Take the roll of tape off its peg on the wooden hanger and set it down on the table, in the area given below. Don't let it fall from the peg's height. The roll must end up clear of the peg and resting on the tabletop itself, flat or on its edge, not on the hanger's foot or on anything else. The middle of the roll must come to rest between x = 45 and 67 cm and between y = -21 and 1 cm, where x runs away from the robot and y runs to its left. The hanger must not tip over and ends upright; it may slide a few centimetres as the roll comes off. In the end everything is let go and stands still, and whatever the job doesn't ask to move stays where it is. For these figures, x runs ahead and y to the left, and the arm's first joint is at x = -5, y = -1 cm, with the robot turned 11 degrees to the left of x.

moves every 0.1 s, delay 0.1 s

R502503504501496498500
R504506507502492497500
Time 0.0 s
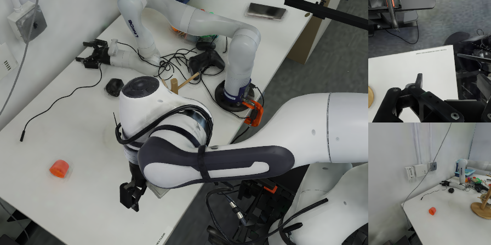C558 R479728338498597476435481427086e594640323

R508511513505485494500
R510514518506480491500
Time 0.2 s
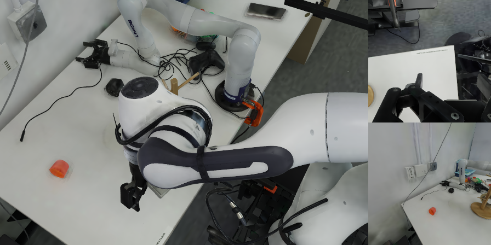C558 R479729339499597478437482425086e593640323

R511515521507477490500
R510516522507475489500
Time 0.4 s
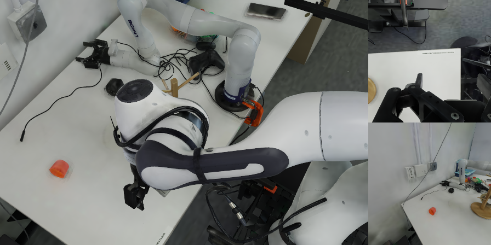C558 R481732342505598481444487418086e591639324

R510516522507474489500
R511516522507474488500
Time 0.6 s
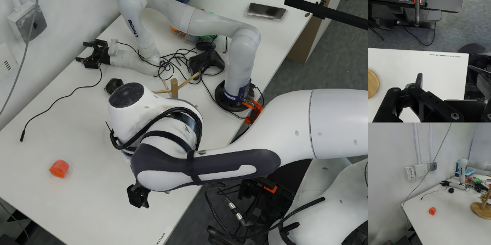C558 R483734345511598486453493412086e588639326

R511515522508474488500
R511515522508474488500
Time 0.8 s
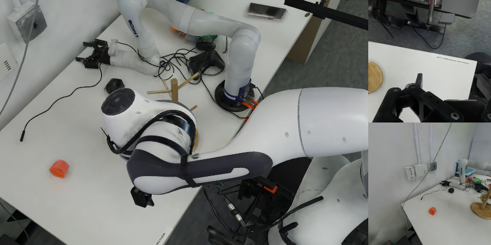C558 R485737349518598491464499407086e585639327

R511514522508474488495
R511514522507474488495
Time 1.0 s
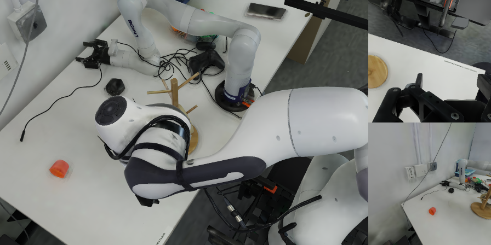C558 R486740352524597498476504403086e582638328

R511514523507474489495
R511514523507474489500
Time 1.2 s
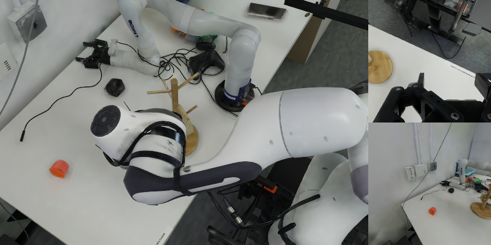C558 R488743355529596505489509401081e579638329

R512514523507474489500
R513515522508474488500
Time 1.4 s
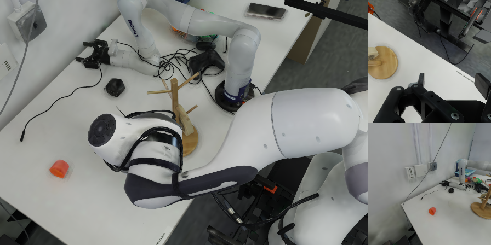C558 R489745359533594513502513401081e577638329

R515516522508474488500
R515517522508473489500
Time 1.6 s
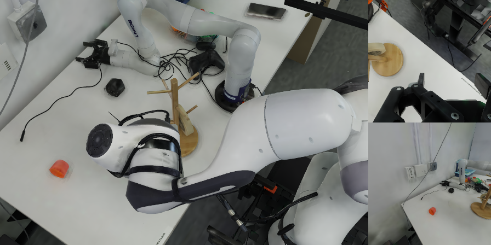C558 R490747362536591521515516402081e575639330

R515517523508473489500
R513518523507473490500
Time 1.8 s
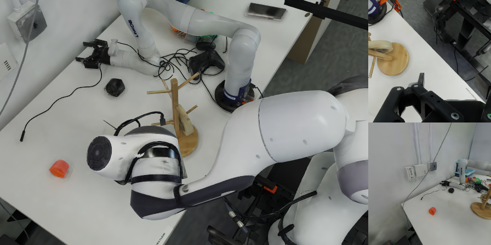C558 R493749365539588529528519406081e574639330

R512519523507473491500
R512519523507473491500
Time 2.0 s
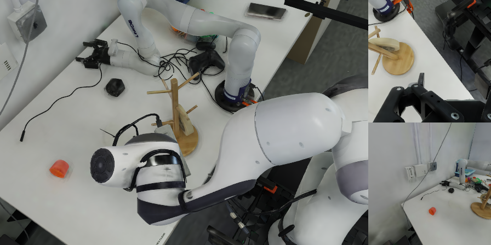C558 R494752369539584537540520411081e573639330

R512519523507473491500
R512519522507473490500
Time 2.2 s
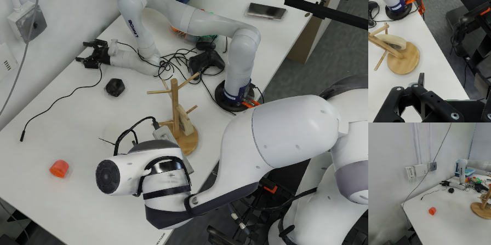C558 R496755372538581545552521417081e573639330

R512518521507473490495
R512518521507473490495
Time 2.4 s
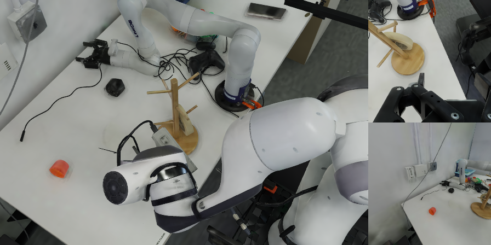C558 R498757376536577553563521426080e573639330

R512518521507473491500
R512518521507473491500
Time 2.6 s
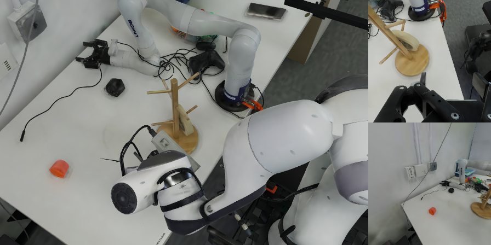C558 R499760379533573560573520435075e572639330

R512518520507473491500
R513517520506474490500
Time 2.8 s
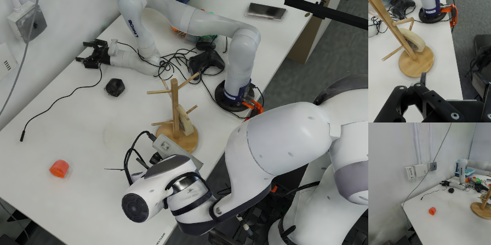C558 R500763382529568567582519446076e572639330

R513517521506474490500
R513517522506474490500
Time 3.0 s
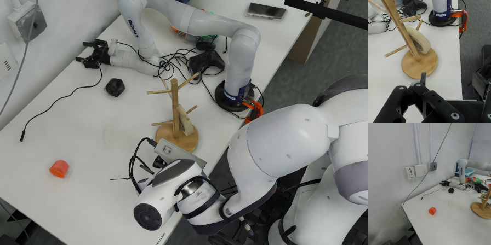C558 R502765385523564573589517458076e572639330

R513518523506474490500
R514519523505475489500
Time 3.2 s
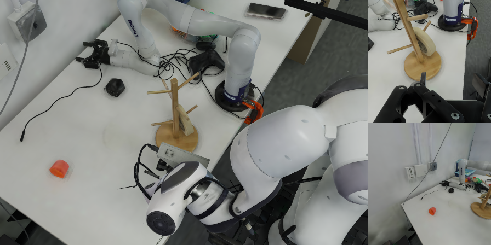C558 R503767388516560579595513470076e572639330

R514519523505475490495
R513520523505476490495
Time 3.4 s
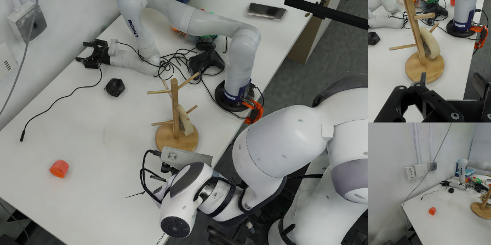C558 R505770392509556583598508484075e572639331

R513522525505476491495
R512525527505477491500
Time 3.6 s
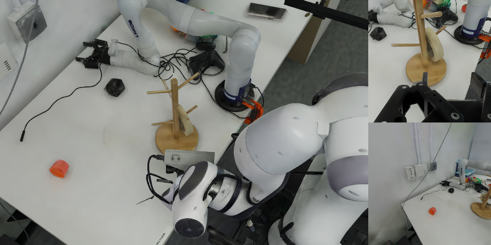C558 R506772396501552585600503497070e571639332

R510527530504479492500
R508528531503483493500
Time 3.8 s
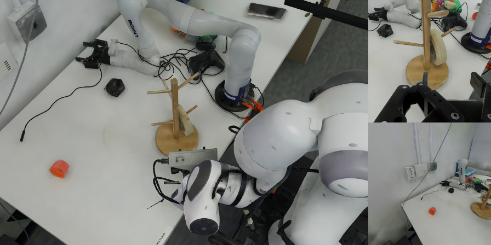C558 R507775400493548587599497510070e569639334

R506526528501487495500
R504522524500491497500
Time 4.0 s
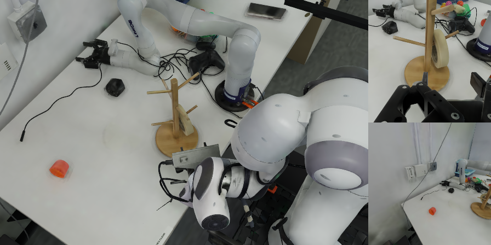C558 R508778405486547587598493519070e565640337

R501517520500494499500
R498512518500497500500
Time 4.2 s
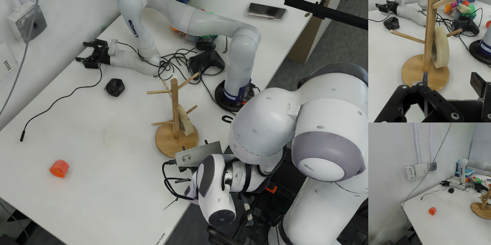C558 R509782408483547587596490524070e562641341

R496509517
R496507515
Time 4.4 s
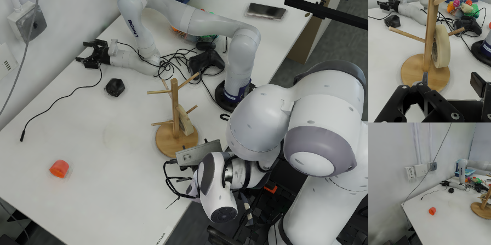C558 R509784410482547586596489526070e560642343

R497506514500499501500
R498506514
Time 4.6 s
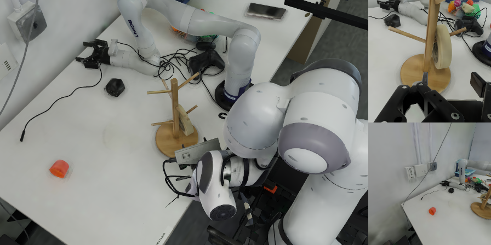C558 R508785411482547586596489527070e559642344

R499505514
R500505514
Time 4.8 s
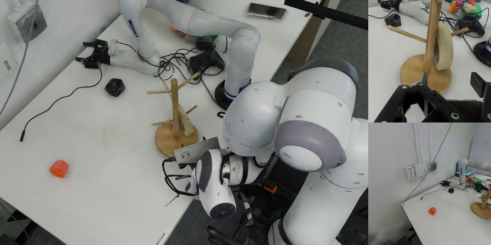C558 R508785413481547586595488528070e558643345

R500504511
R500502508
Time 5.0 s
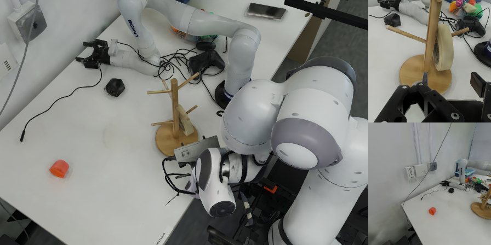C558 R508786414481547586595488528070e557643346

R500501506
R500500505
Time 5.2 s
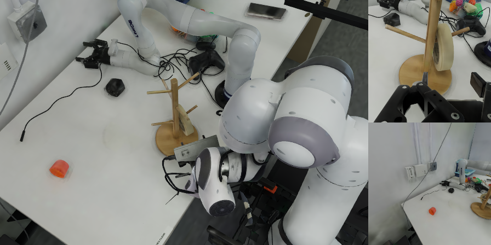C558 R508787415481548586595488528070e556644347

R500499505
R501499505
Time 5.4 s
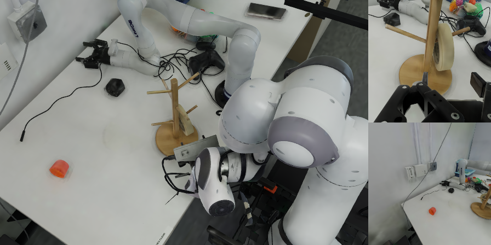C558 R508787415481548586595488528070e556644347

R501499504
R501500503
